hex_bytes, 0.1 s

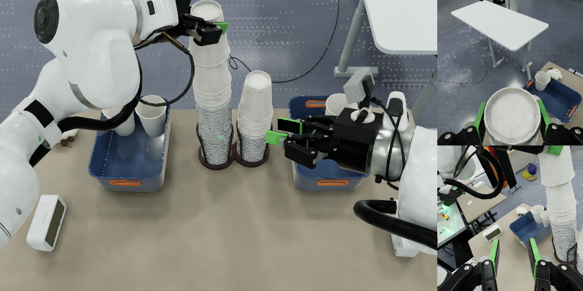R 95 606 429, -86 27 44, 51 33 79, 44. L -26 555 661, 62 50 60, 70 0 -72, 68. Camera 1058, -1 83 55, 100 2 0

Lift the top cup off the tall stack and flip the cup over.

80080080080080080081887785A7688008008003DE
